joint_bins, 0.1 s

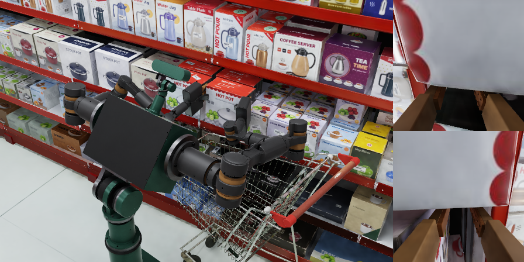R joints 29 84 -9 -91 -23 68 12, 776 -52 205, 93 35 13, -13 -2 99, 23. L joints -30 73 23 -103 23 95 -21, 748 180 205, 99 1 13, 13 2 -99, 26. Base. Head 0 30. Camera -730 -982 1237, 64 53 -56, 64 -77 0

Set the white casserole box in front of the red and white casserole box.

128 126 128 126 128 128 128 78 128 127 128 127 129 128 128 87 128 128 128 128 128
